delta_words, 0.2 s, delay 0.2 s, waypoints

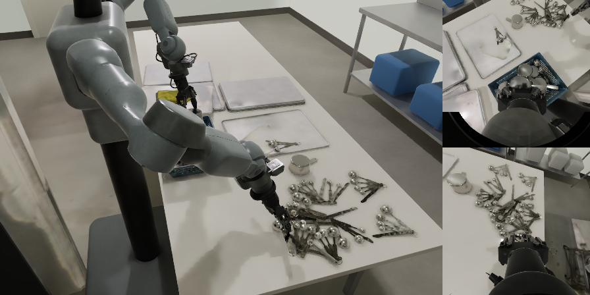R 195 844 662, 43 90 -2, 39 -21 -89, 40. L -132 749 1175, 24 96 -12, -35 -3 -94, 82. Camera 928, -1 62 78, 100 1 0

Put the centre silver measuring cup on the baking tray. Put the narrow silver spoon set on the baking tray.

R left 15 up 15 away 117 ccw 6 close 40 L right 100 away 59 ccw 1 tipright 1 close 42
